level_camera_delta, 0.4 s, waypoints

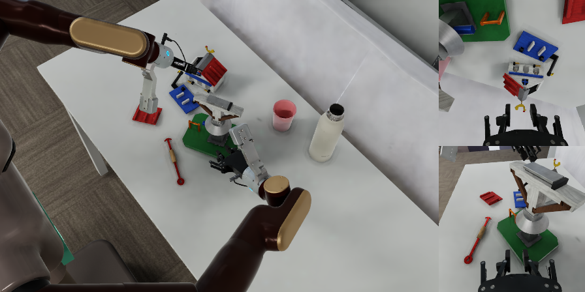R 14 1118 608, -49 48 73, 84 2 55, 22. L -88 1049 837, 38 82 43, -85 14 50, 34. Camera 1218, 0 87 49, 100 0 0

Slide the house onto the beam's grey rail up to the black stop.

R500500500500500500501 L532545568500506518501
